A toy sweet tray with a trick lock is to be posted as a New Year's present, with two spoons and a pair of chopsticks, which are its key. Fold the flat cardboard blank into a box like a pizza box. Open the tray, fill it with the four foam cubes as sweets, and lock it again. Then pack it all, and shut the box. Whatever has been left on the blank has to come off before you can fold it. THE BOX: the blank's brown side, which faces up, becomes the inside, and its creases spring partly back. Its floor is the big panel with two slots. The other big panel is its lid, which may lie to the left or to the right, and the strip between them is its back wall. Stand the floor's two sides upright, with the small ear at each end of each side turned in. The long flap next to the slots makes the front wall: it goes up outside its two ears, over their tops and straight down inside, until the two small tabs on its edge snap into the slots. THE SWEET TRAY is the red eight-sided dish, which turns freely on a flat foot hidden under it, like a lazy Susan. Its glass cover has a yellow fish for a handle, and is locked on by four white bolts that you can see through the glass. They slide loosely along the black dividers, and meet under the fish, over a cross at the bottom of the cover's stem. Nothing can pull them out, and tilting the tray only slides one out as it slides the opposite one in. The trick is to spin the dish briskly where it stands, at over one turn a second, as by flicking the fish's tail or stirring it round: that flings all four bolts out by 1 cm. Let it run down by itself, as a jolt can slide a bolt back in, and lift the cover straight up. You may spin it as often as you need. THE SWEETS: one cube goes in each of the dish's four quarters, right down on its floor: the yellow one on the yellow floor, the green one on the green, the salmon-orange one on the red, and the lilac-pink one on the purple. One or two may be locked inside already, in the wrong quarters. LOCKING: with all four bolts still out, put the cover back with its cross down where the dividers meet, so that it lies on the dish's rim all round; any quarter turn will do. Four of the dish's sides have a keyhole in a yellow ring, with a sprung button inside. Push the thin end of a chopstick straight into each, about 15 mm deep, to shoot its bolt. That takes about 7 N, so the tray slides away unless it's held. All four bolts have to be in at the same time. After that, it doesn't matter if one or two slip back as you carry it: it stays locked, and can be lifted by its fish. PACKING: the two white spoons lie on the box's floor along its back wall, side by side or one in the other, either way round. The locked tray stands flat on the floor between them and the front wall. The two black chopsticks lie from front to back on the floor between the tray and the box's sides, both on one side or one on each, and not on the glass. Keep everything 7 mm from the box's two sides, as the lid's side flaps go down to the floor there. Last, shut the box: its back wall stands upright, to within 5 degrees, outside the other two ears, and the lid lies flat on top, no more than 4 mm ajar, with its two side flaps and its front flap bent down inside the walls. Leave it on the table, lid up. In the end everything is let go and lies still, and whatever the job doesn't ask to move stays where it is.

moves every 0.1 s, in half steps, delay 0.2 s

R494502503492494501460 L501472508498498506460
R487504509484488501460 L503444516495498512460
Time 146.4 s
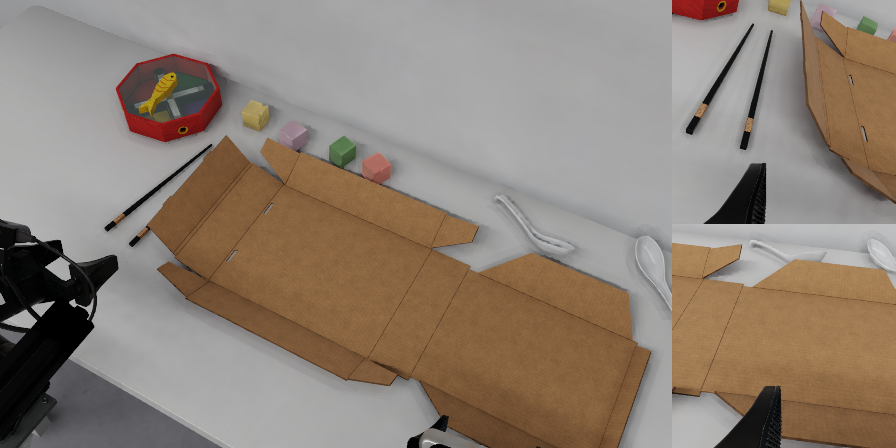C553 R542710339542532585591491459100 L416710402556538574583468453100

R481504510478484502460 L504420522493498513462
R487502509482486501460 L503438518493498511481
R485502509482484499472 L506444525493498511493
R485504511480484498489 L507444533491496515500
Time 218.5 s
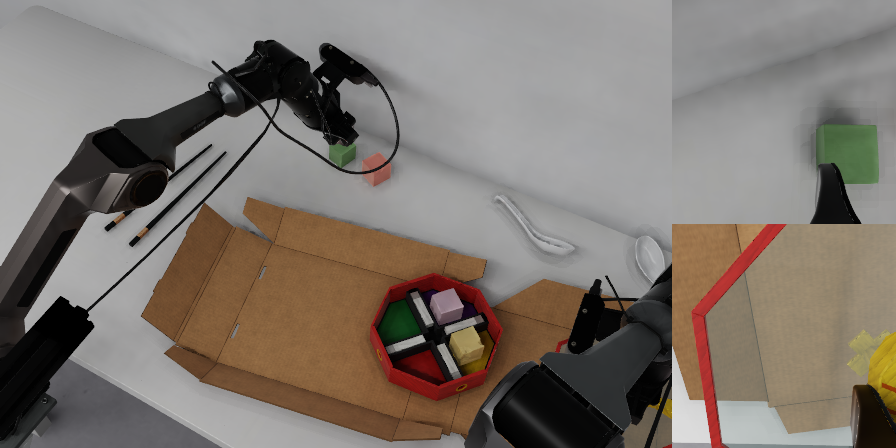C553 R585720353501600505543495590024 L501727472537587532566499425044

L492506501
L492506501
L494506501
L496506500
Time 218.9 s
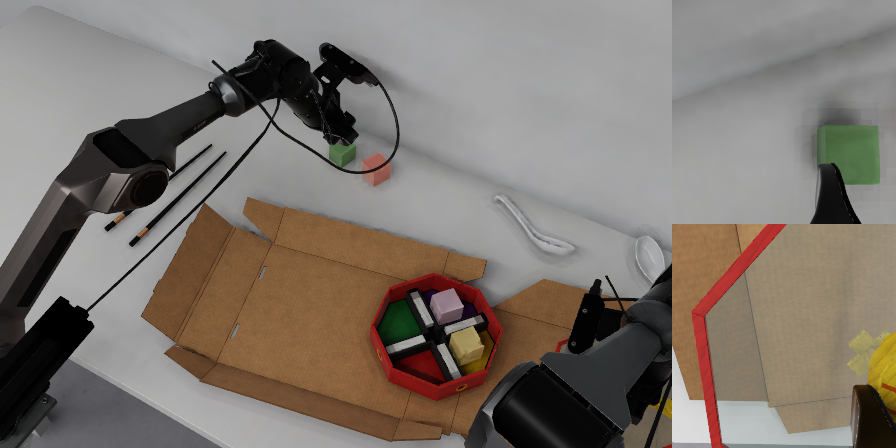C553 R585720353501600505543495590024 L500727473537587532566499425044

L498504500
hold
hold
hold
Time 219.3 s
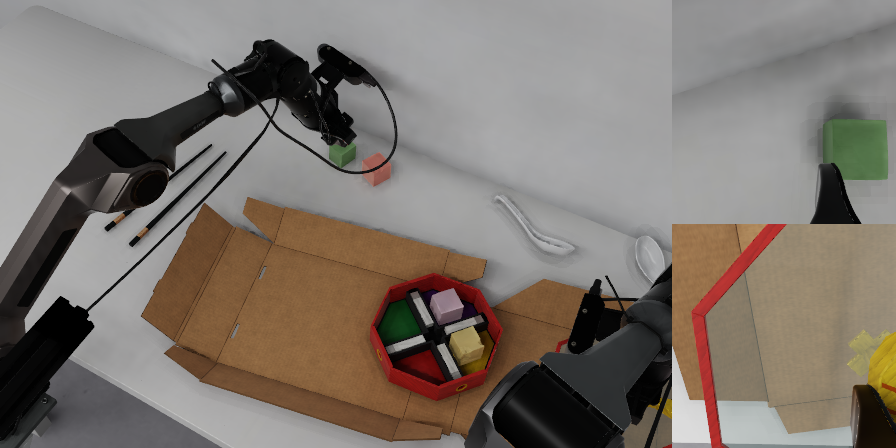C553 R585720353501600505543495590024 L500728473536588531567499425044

hold
L506516504500498498511
L507532507500498498511
L509540509500498498505
L509538511
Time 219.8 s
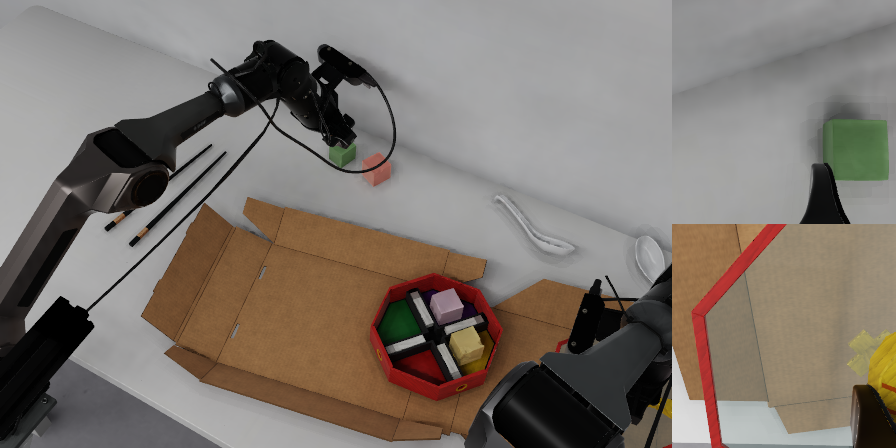C553 R585720353501600505543495590024 L500729473536588531566499425054

L507524509
L507516509
L507510509
L509510507
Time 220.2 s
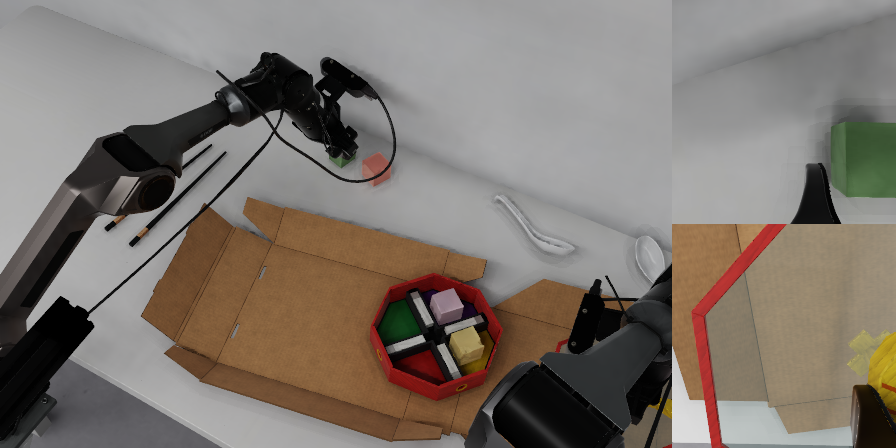C553 R585720353501600505543495590024 L500736474536589530567498425054

L507512507
L509512507
L509512507
L507508507
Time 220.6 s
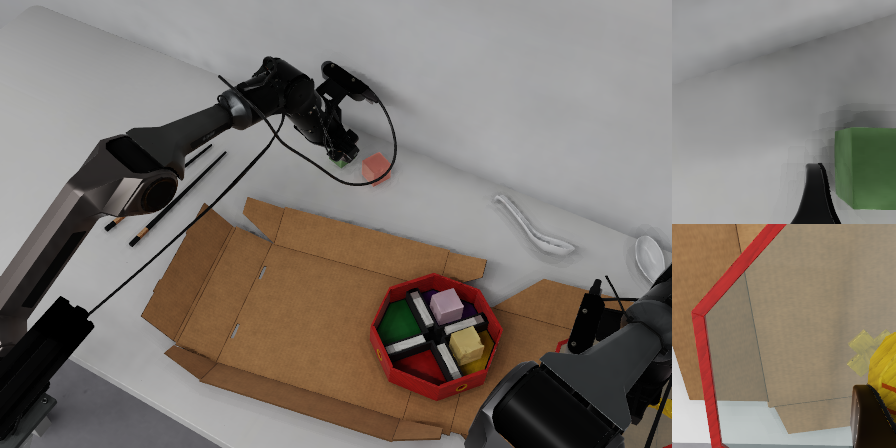C553 R585720353501600505543495590024 L501738474536588530567498426054

L506502504
L506498504
L506496504
L506496502
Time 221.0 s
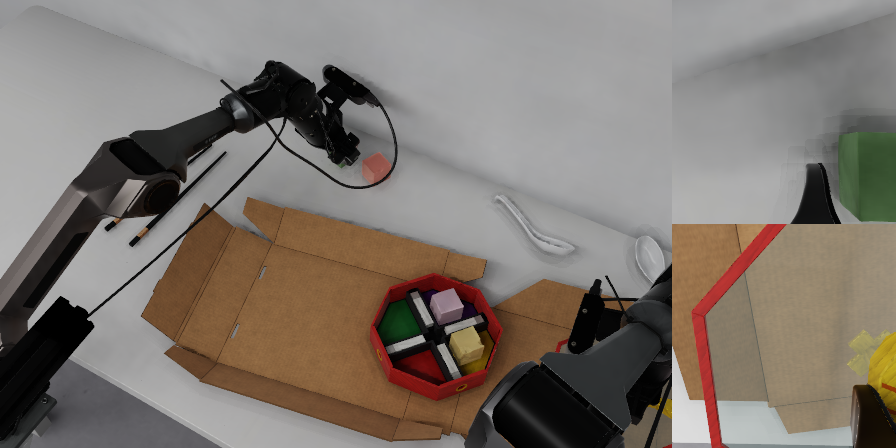C553 R585720353501600505543495590024 L501740474536588530567498426054

L506496502
L504496502
hold
hold
hold
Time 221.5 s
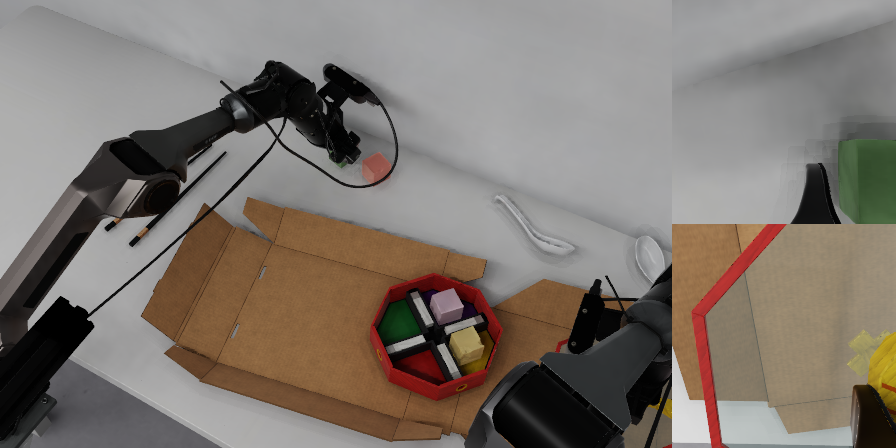C553 R585720353501600505543495590024 L502739475537588531567498426054

hold
L500500500500500500471
L500500500500500500471
L500500498500500500485
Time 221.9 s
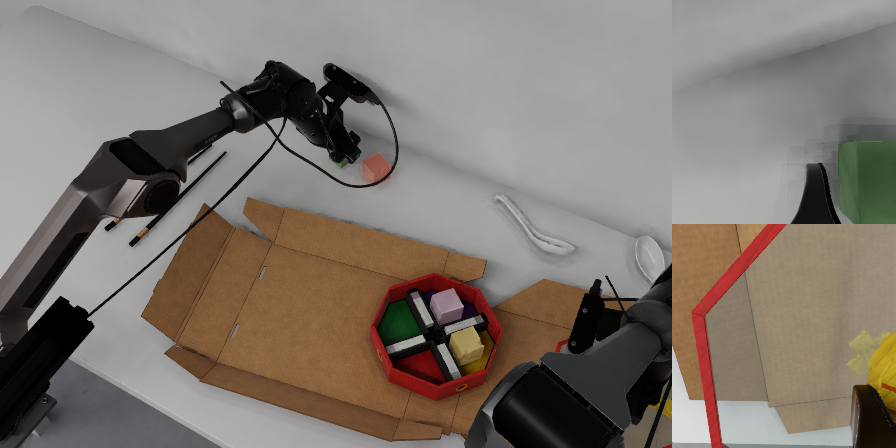C553 R585720353501600505543495590024 L502739475537588531567498426041

hold
L500460498
L500418498
L498426498
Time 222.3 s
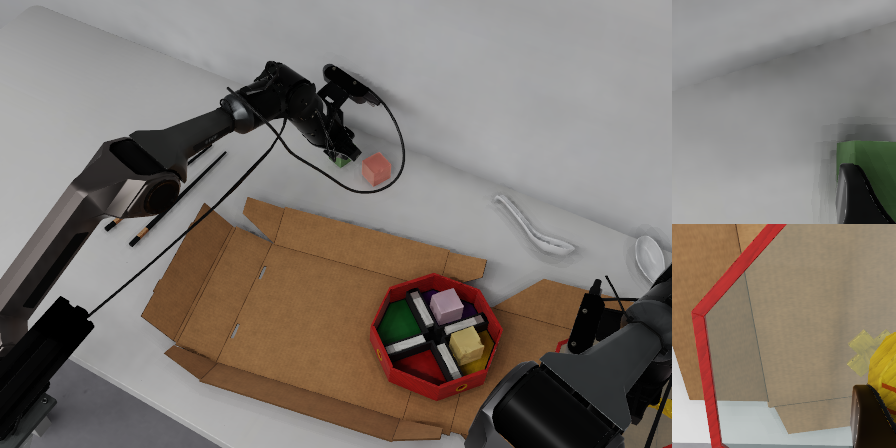C553 R585720353501600505543495590024 L502739475537588531567498426026

L496460496
L494494496
L496500496
hold
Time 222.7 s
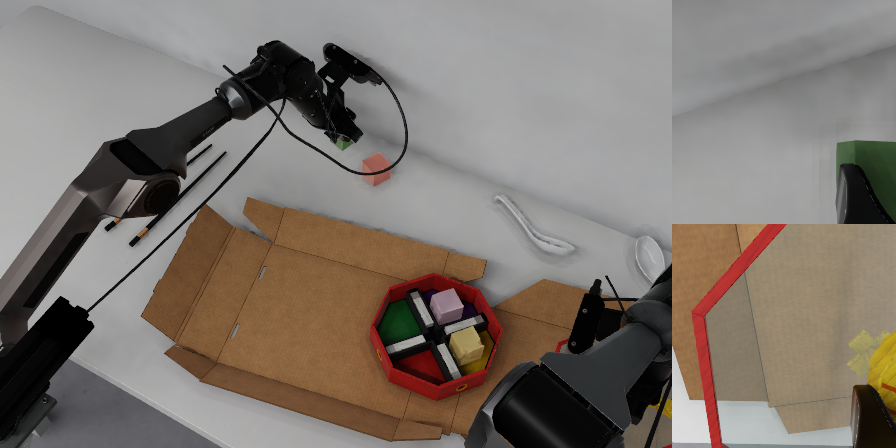C553 R585720353501600505543495590024 L502729475538587532567498426026

hold
hold
hold
hold
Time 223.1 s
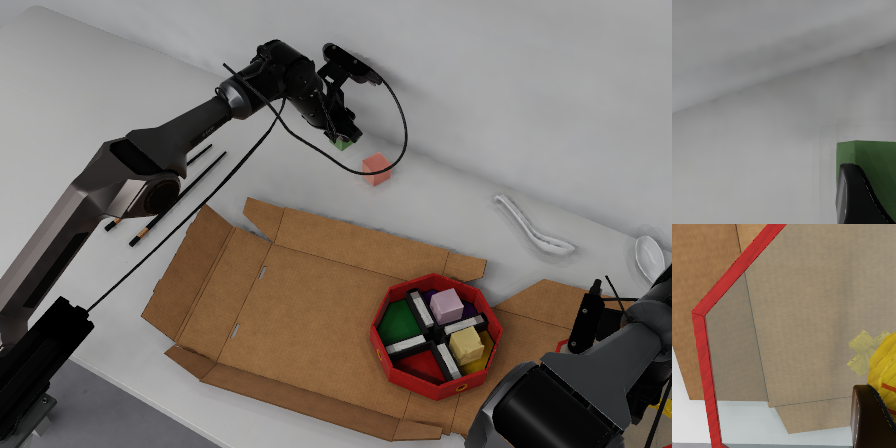C553 R585720353501600505543495590024 L502729475537587531567498426026

hold
hold
L506472478504502496500
L514444457506506495500
L523444436506508495500
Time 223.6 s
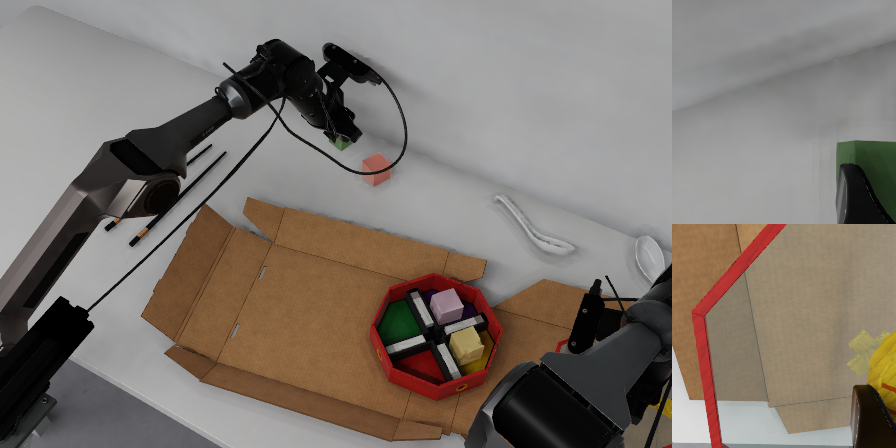C553 R585720353501600505543495590024 L501729474536588530567498426026

L534452425506512495500
L535472419504512496500
L533486418502512498500
L531490418502512498500
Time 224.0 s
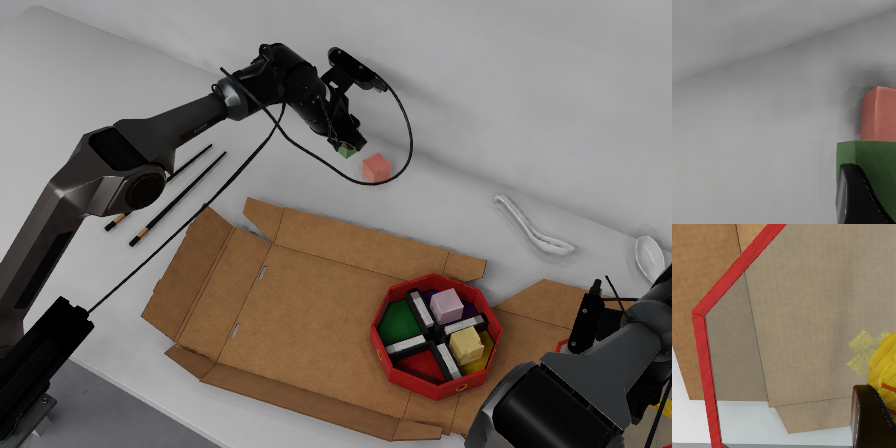C553 R585720353501600505543495590024 L505723462539587529563498422026

L529486420502512498500
L529484418504512498500
L529484418504510498500
L529486418502510498500
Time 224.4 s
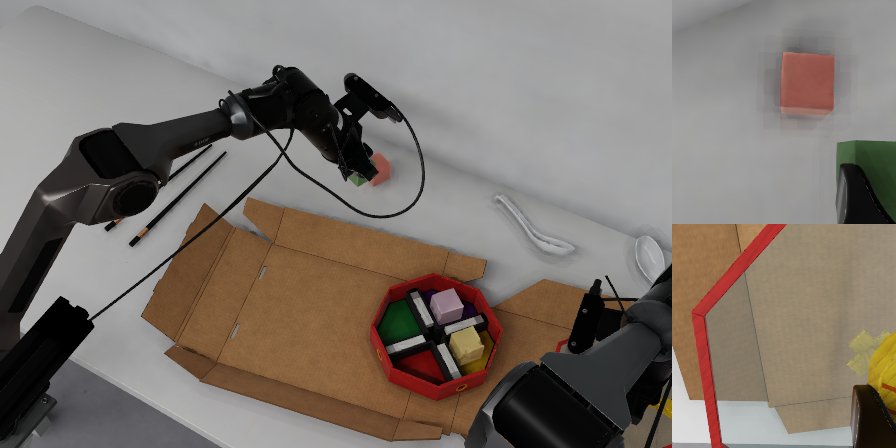C553 R585720353501600505543495590024 L509724450540588526558497419026

L527486418502512496500
L525488418502512496500
L523488418502512496500
L523486416502512498500
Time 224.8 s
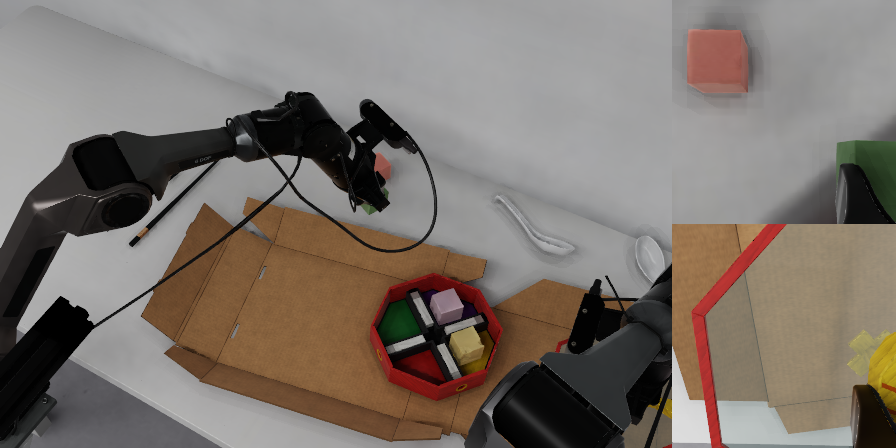C553 R585720353501600505543495590024 L513724436541588523553497415026

L521486415502512498500
L521486415502512496500
L519488415502512496500
L519488415502512496500
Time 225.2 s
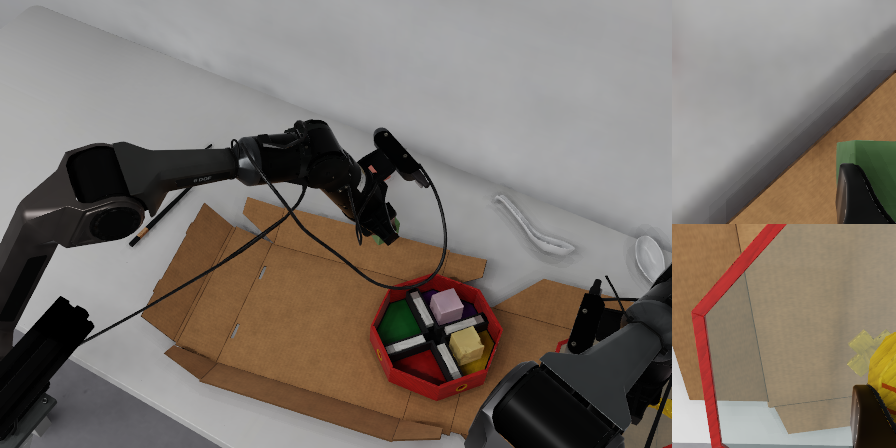C553 R585720353501600505543495590024 L517723419542589520547497412026

L519488415502512496500
L519490415502512496500
L519492415502510496500
L519494415502510496500
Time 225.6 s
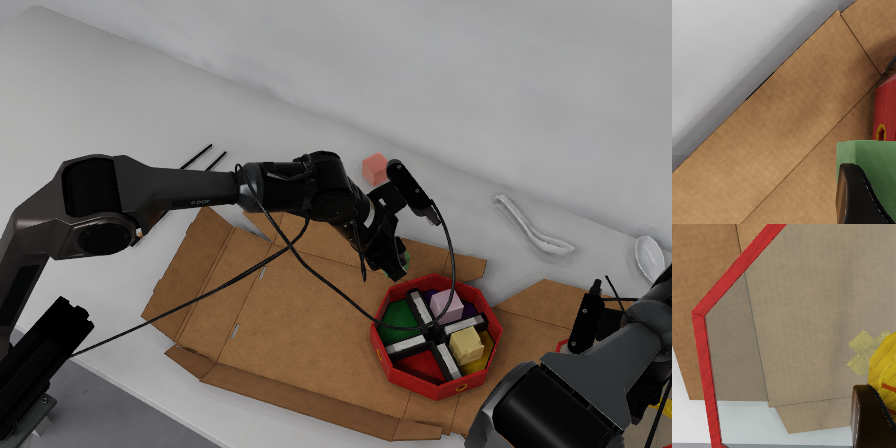C553 R585720353501600505543495590024 L520724405543589517541497409026

L515512435502508496500
L510528457502506496500
L506536474502506496500
L505538482
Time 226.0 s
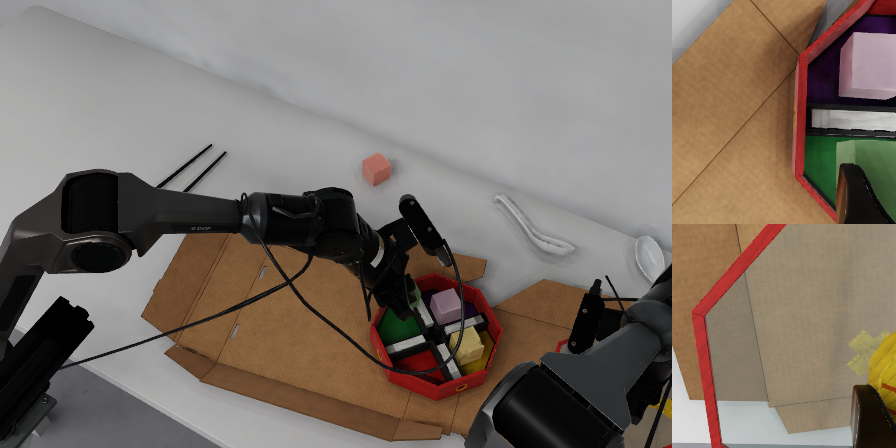C553 R585720353501600505543495590024 L523725394544589515537497407026

L505536490
L503534492
L502530496
L502526498
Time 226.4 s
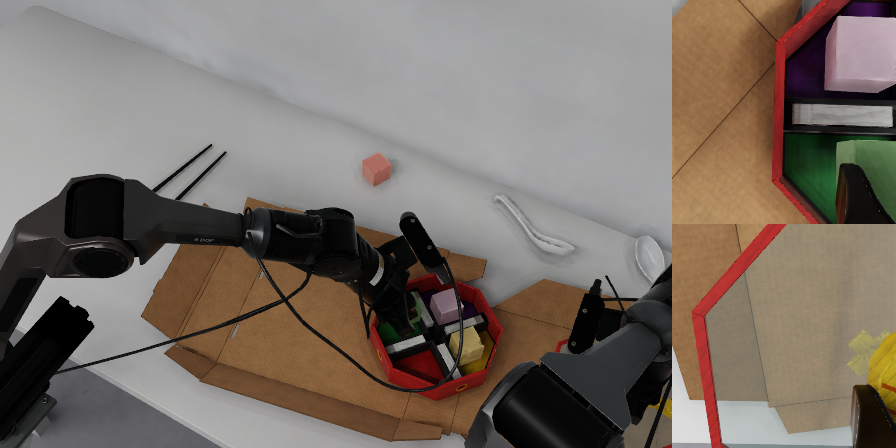C553 R585720353501600505543495590024 L523730391545588515536497407026

L500524498
L500524498
L500524498
L500520498
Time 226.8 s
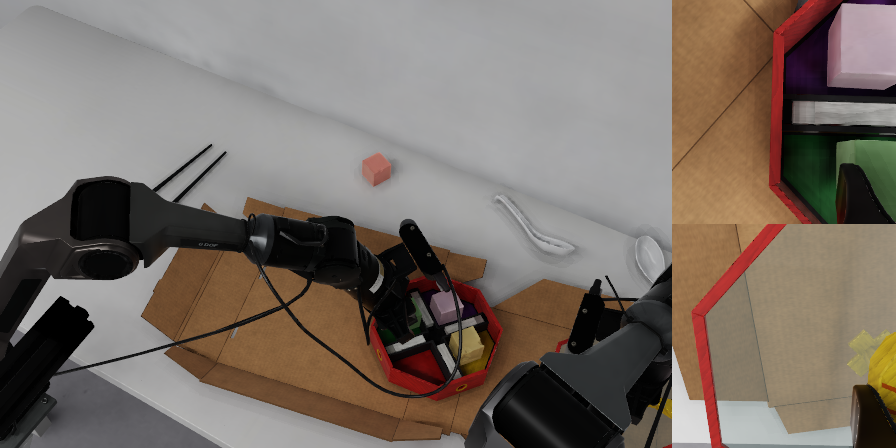C553 R585720353501600505543495590024 L523734391545588515536497407026

L500514498
L500510498
L500508498
L500506498
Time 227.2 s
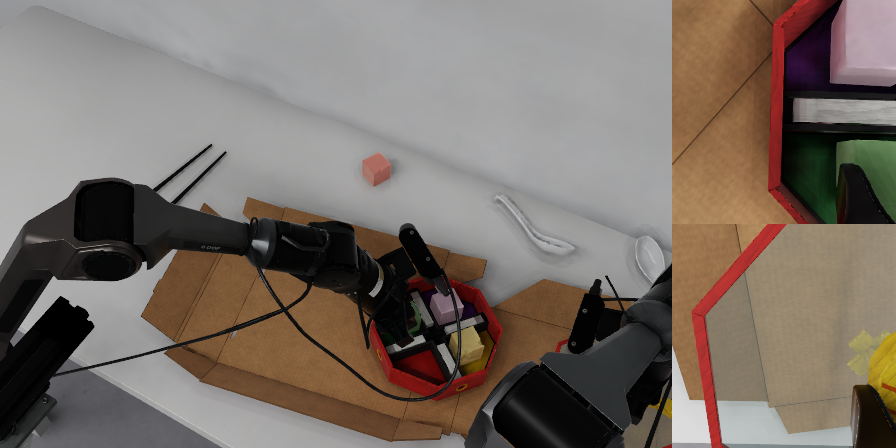C553 R585720353501600505543495590024 L523735391545588515536497407026

L500508498
L498506498
L498504498
hold
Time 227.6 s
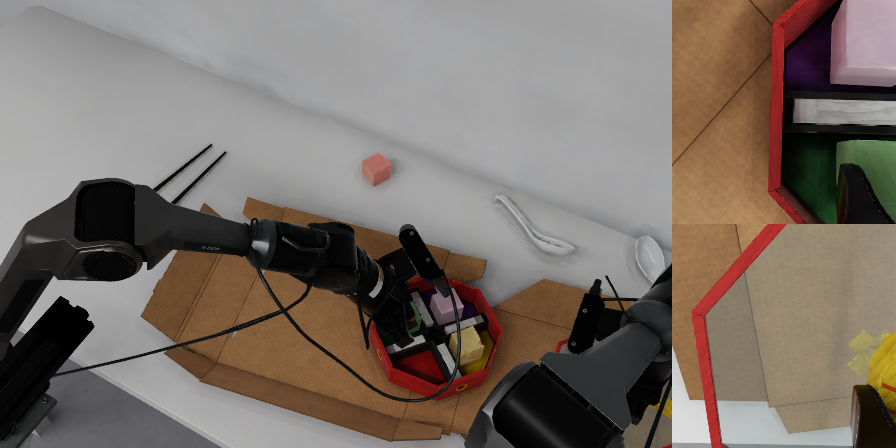C553 R585720353501600505543495590024 L523736391545588515535498406026

hold
hold
L502498498500500500518
L502498498500500500518
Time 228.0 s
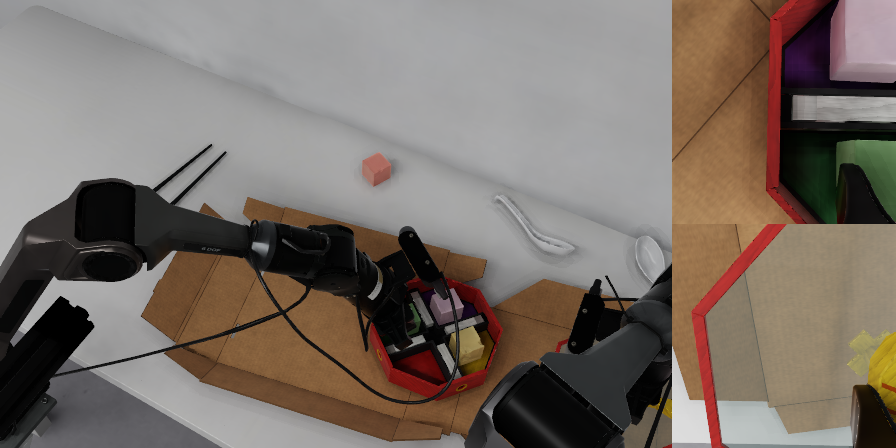C553 R585720353501600505543495590024 L523736391545588515535498406026

L502498500500500500509
hold
L499468514500498498500
L498438528
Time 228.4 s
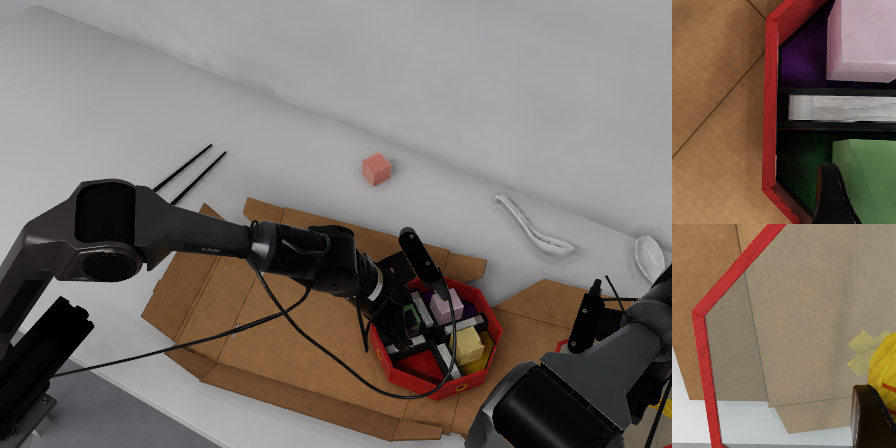C553 R585720353501600505543495590024 L523736391545588515535498406044

L494442554500494498500
L492454578500492496500
L490472592500490496500
L492484568500492498500
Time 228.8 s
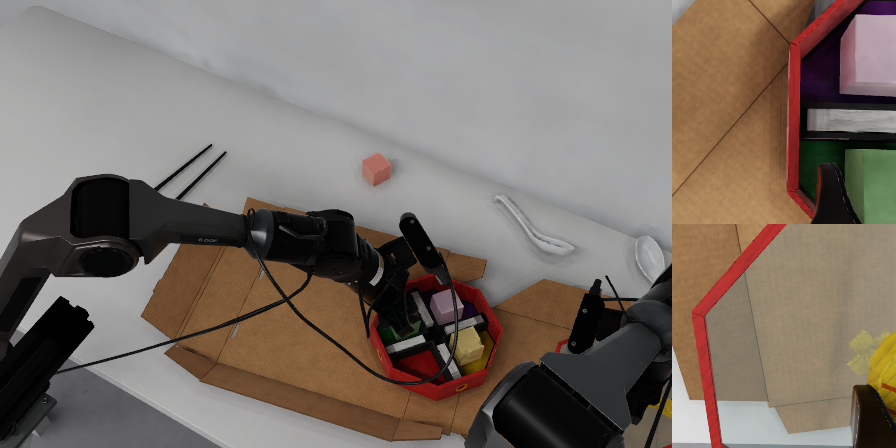C553 R585720353501600505543495590024 L523731395545588516536498407044

L493488566500492498500
L490494569500492498500
L489496579500492500500
L491498565500494500500
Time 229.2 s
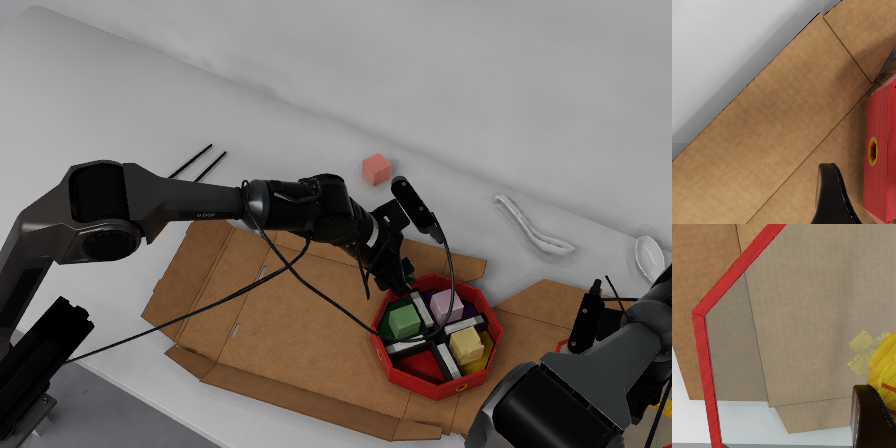C553 R585720353501600505543495590024 L522728408546586519541499409044

L488498567500494500500
L488500571498492500500
L487498581498492498500
L489500563498494500500
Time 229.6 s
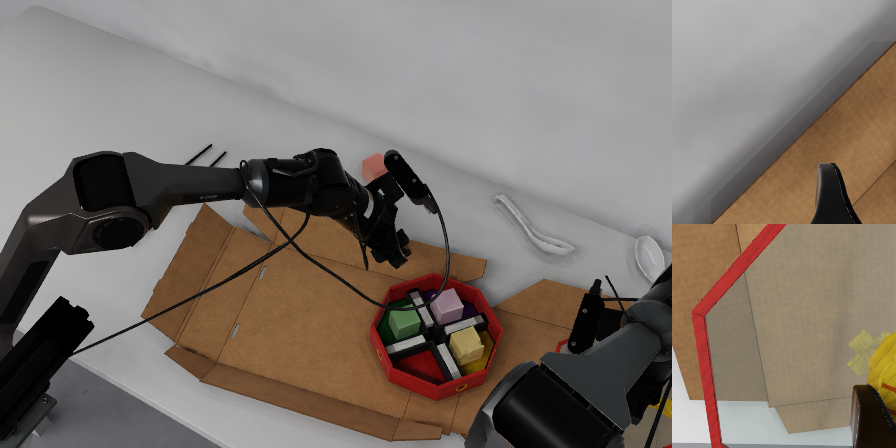C553 R585720353501600505543495590024 L521728419546586522544499410044

L487498565500494500500
L486498571500492500500
L485498581498492498500
L485498563498494498500
